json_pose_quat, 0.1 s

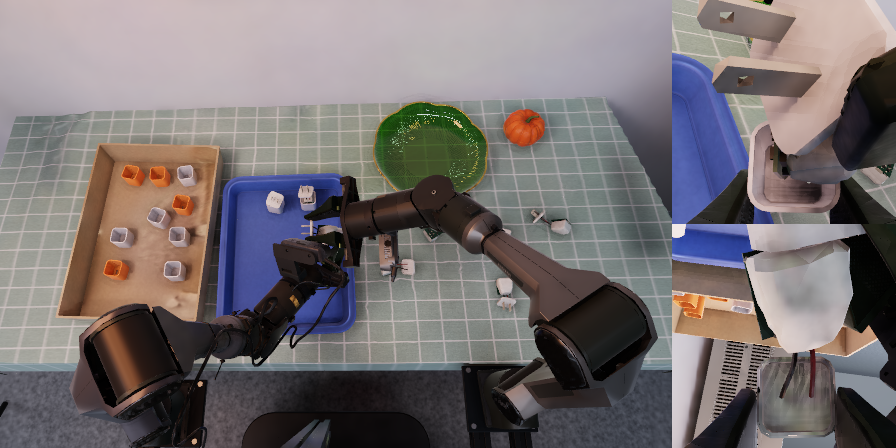R 268 23 184, 9 82 -56, -99 1 -14, 29. L 264 -7 106, 74 -57 -35, -40 -79 45, 31. Camera -3 -2 900, 36 -1 -93, -4 -100 0
{"right": {"position": [0.268, 0.023, 0.184], "rotation": [0.376, -0.644, 0.603, 0.282], "gripper": 0.029}, "left": {"position": [0.264, -0.007, 0.106], "rotation": [0.314, 0.819, -0.063, 0.477], "gripper": 0.031}}

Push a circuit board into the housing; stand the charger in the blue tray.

{"right": {"rotation": [0.376, -0.643, 0.605, 0.282], "gripper": 0.000}, "left": {"position": [0.264, -0.007, 0.107], "rotation": [0.315, 0.818, -0.063, 0.477], "gripper": 0.000}}
